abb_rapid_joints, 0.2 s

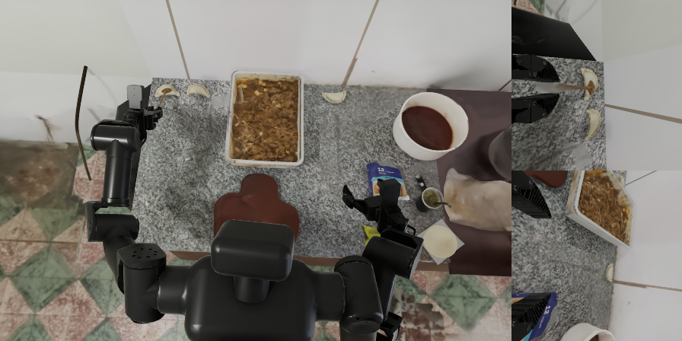R joints 22 -11 -31 -153 1 73 46, 373 -336 204, 78 21 -59, 25 -97 -3, 105. L joints -36 33 -8 -80 33 64 -3, 649 393 132, 70 -5 -71, -5 -100 2, 17. Camera -40 -5 1356, 36 1 -93, 4 -100 1
T_ROB_R: MoveAbsJ [21.8,-11.5,-30.7,-153.4,1.2,73.0,45.7], vmax, fine, tool0;
T_ROB_R: g_MoveTo 105.2;
T_ROB_L: MoveAbsJ [-35.9,33.3,-8.4,-79.9,33.1,63.5,-2.8], vmax, fine, tool0;
T_ROB_L: g_MoveTo 17.3;

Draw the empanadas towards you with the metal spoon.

T_ROB_L: MoveAbsJ [-42.3,31.5,-11.6,-72.3,30.6,62.6,-3.6], vmax, fine, tool0;
T_ROB_L: g_MoveTo 0.0;
